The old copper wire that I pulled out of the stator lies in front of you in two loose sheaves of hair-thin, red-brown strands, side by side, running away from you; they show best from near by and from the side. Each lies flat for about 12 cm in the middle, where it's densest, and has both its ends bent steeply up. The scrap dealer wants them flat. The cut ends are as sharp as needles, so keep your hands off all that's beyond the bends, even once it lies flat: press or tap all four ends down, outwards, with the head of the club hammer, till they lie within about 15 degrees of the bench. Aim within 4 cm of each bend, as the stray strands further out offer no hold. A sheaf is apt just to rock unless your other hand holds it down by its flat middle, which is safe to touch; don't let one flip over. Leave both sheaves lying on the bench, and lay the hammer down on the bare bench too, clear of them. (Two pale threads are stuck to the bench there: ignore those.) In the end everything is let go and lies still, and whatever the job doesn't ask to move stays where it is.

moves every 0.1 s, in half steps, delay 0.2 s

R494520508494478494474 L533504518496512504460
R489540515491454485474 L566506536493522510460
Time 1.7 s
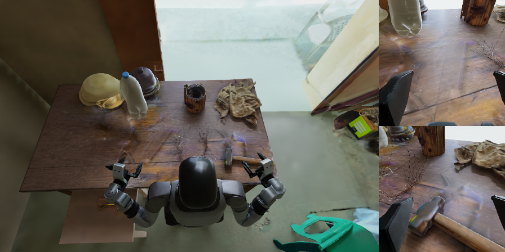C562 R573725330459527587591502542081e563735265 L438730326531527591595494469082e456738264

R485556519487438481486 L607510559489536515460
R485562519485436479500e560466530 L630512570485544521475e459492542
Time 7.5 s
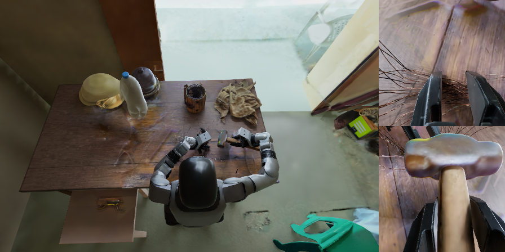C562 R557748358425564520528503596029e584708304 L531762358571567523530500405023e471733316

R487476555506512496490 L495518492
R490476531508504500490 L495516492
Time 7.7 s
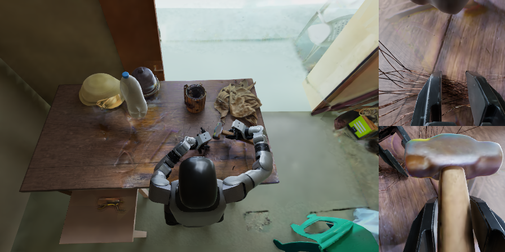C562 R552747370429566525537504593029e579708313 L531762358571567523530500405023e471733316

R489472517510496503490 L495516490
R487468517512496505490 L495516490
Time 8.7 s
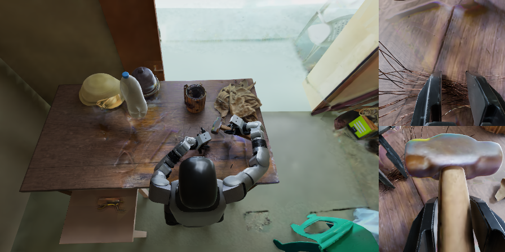C562 R550745375431566529540501592029e576707316 L531762358571567523530501405023e471733316

L495516492
L495516492
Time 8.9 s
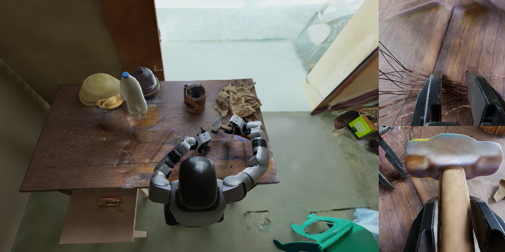C562 R550744375431566529540501592029e576707316 L531762358571567523530501405023e471733316

L495516492
R472502500 L495516492
R442502500500498500490 L495516492
R430510502498494500490 L495516492
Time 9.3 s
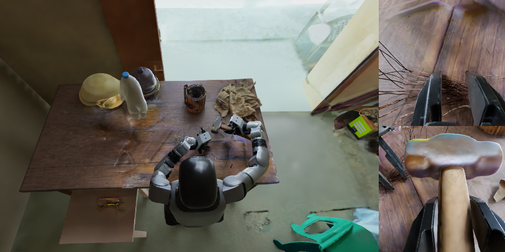C562 R550744376431566529540501592029e576707316 L531762358571567523530501405023e471733316

R436518502498494500490 L495516492
R462534506 L495516492
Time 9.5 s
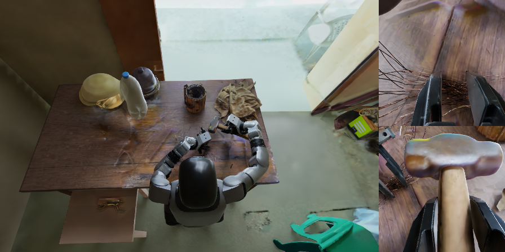C562 R547744376431565530540500592029e576708316 L531762358571567523530501405023e471733316

R483540511 L495516492
R493546516 L495516492
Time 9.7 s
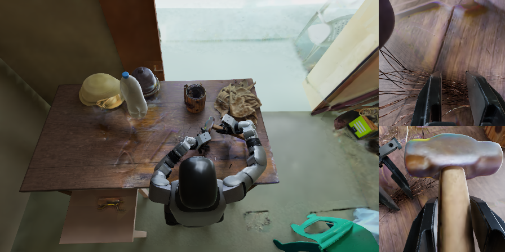C562 R539746376428564527537502593029e574709318 L531762358571567523530501405023e471733316

R499550520500500494490 L495516492
R499546518502500494490 L495516492
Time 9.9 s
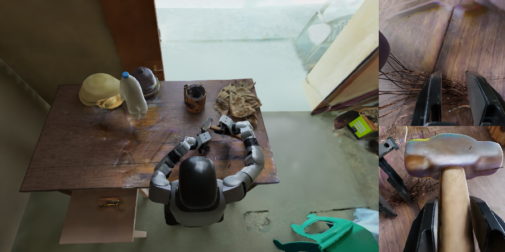C562 R537749377428564527538503593029e572711319 L531762358571567523530501405023e471733316

R501552510498500494490 L495516492
R502554500497498492490 L495516492
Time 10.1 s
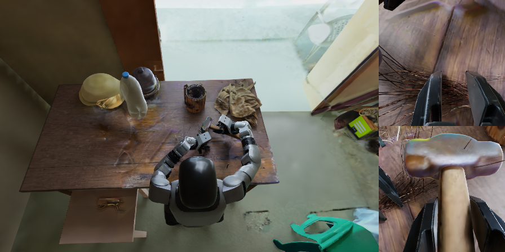C562 R536751380428563529538501592029e569712321 L531762358571567523530501405023e471733316

R504556494495496492490 L495516492
R505544488495496492490 L493516492
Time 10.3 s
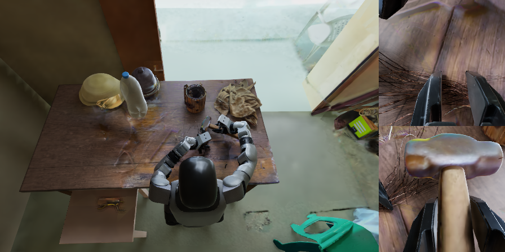C562 R536754382428563531539500592029e565713323 L531762358571567523531501405023e471733316

R509532487495496492490 L493516492
R507494486497496492490 L493516492
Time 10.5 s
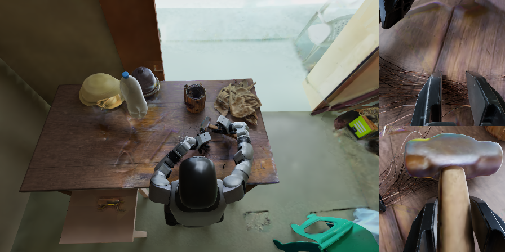C562 R536756383428563531539500592029e562713325 L531762358571567523531501405023e471733316

R505466488496496494490 L495514492
R521446477496496496490 L495514492
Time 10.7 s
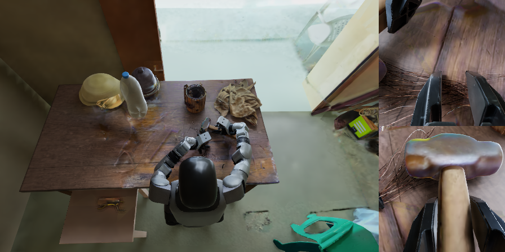C562 R536758382429563530539501592029e560714325 L531762358571567523531501405023e471734316

R534438470 L495514492
R576454445498500500490 L495514492
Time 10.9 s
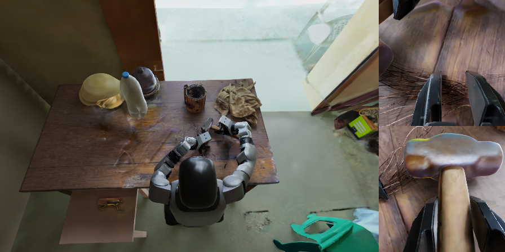C562 R539755381431566530540501592029e567712323 L531762358571567523531501405023e471734316

R599474424 L494514494
R583484391498484502490 L494514494
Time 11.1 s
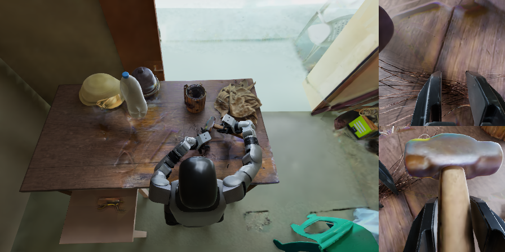C562 R544749378431566530540500592029e572710319 L531762358571567523531501405023e471734316

R552480373502464504490 L494514494
R517474359504450506490 L495514492
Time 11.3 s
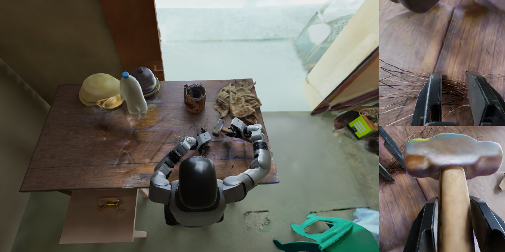C562 R555748370432568529541502591029e579708312 L531762358571567523531501405023e471734316

R503476354504448504490e535476412 L495514492
R454480375504458504490e527466422 L495514492
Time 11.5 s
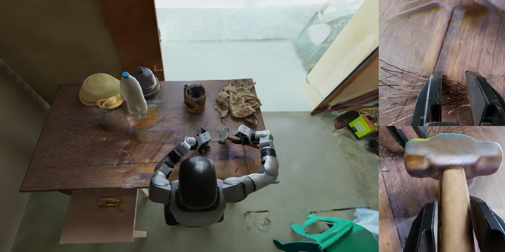C562 R560747358429567521531503595029e584706304 L531762358571567523530501405023e471734316

R410482400504464502490 L495514492
R395488441506476504490 L495514492
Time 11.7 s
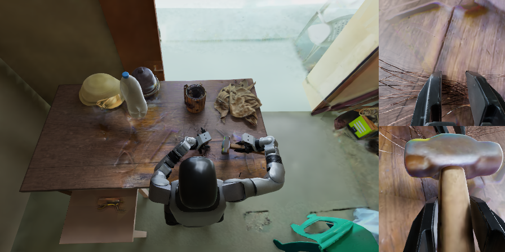C562 R561745348426566513520503598029e587704298 L531762358571567523530501405023e471734316

R410504460500486504490 L495514492
R452532471 L494514494
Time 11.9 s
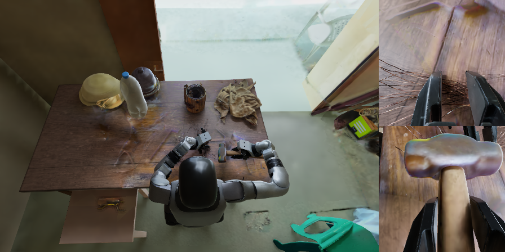C562 R552743337425566504506501600029e589700292 L531762358571567523530501405023e471734316

R482550473494502498490 L495514492
R500564472494502498490 L493514492
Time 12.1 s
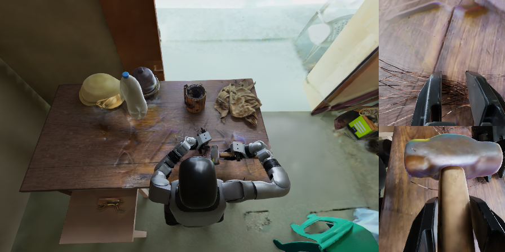C562 R544742335423564502501499600029e589699291 L531762358571567523531501405023e471734316

R502566472 L495514492
R504566472 L495514492
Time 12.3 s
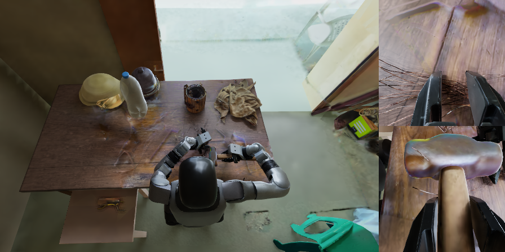C562 R543746334424564502502500600029e589701291 L531762358571567523531501405023e471734316

R510568475494502496490 L495514492
R507562476494502496490 L495514492
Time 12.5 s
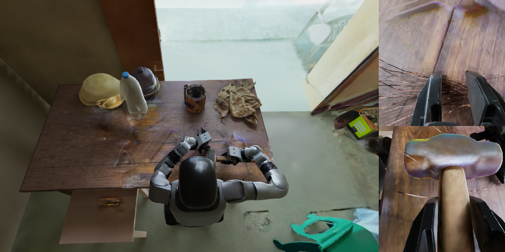C562 R542748333423563501501499600029e589703290 L531762358571567524531501405023e471734316

R505556478494502498490 L495514492
R505542480494502498490e495528488 L495514492
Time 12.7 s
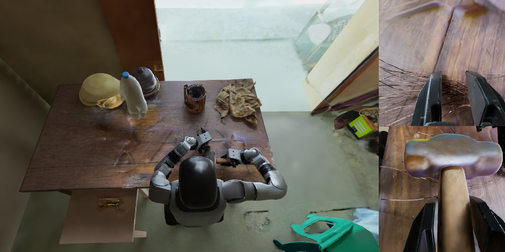C562 R543754331423564502502499600029e588706290 L531762358571567524531501405023e471734316

R503528480494500498490e497520488 L495514492
R503518482 L495514492
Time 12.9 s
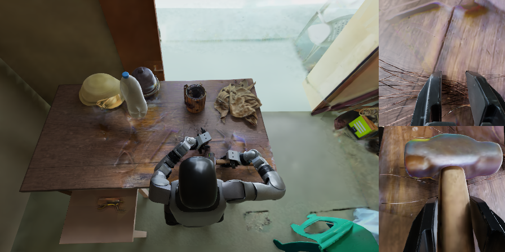C562 R543757331423564502502499600029e588708290 L531762358571567524531501405023e471734316

R503514484 L495514492
R501514482 L495514492
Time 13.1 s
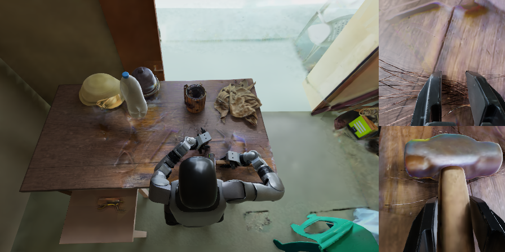C562 R543759331424564503503499600029e587710289 L531762358571567524531501405023e471734316

R501514482494500500490 L495514492
R501510486 L495514492
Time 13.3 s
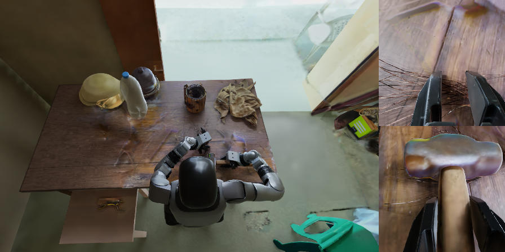C562 R543759331424565503502499600029e587710289 L531762358571567524531501405023e471734316

R501508490 L495514492
R501508490 L495514492
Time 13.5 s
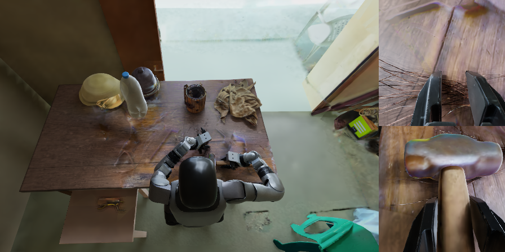C562 R543759330424565502503500600029e587710289 L531762358571567524531501405023e471734316

R500506492 L495514492
R500478492 L495514492
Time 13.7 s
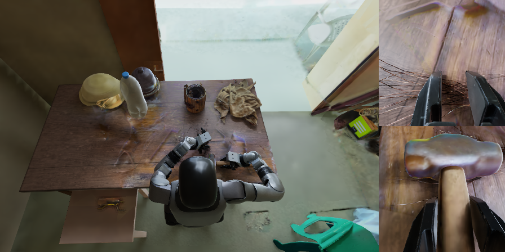C562 R543759330424564503503499600029e587710289 L531762358571567524531501405023e471734316

R500450492 L495514492
R486430495496496502490 L495482492
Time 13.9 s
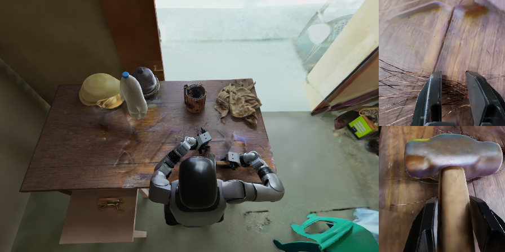C562 R543759330424565502502499600029e588709288 L531762358571567524531501405023e471734316

R467418514506494506490 L493448492
R447436517507488508490 L465430486496502500500
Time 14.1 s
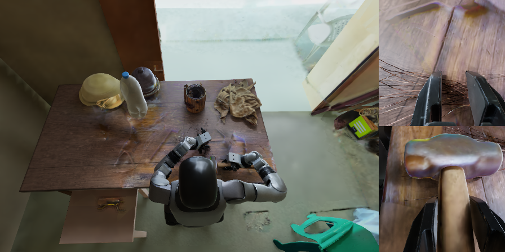C562 R544757327426567498501504600029e588706288 L531762358570567523531501405023e471733316

R443462513504482506490 L443418486502506496500
R439478510502480506490 L404446472502510496500
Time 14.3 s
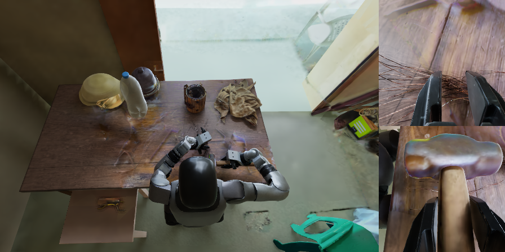C562 R541751328425567497498503600029e589703289 L529759357568570522531499405023e470732317

R442488504502480502490 L386470461500514494500
R446492503500480498490 L376482458502516492500
